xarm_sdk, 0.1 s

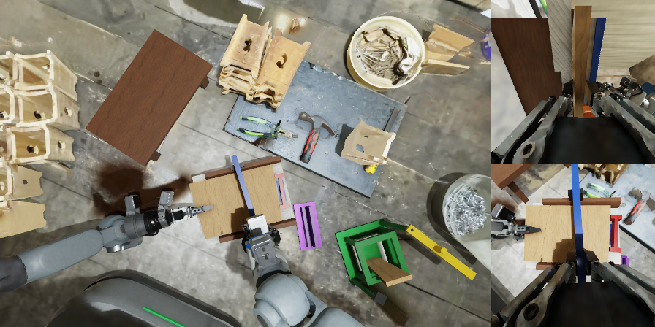R 361 -92 191, 32 29 -90, 67 -75 0, 14. L 337 36 128, 62 -79 3, -1 2 100, 21. Camera 423 -39 1003, 8 4 -100, 41 -91 0
right.set_servo_cartesian([361.2, -91.9, 190.7, -180.0, -25.6, 41.8])
right.set_gripper_position(117)
left.set_servo_cartesian([337.3, 36.0, 127.9, 88.4, 0.2, 38.0])
left.set_gripper_position(173)

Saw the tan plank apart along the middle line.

right.set_servo_cartesian([371.8, -83.9, 189.5, -180.3, -25.3, 42.0])
right.set_gripper_position(0)
left.set_servo_cartesian([335.9, 36.7, 123.3, 89.4, 0.2, 38.0])
left.set_gripper_position(194)
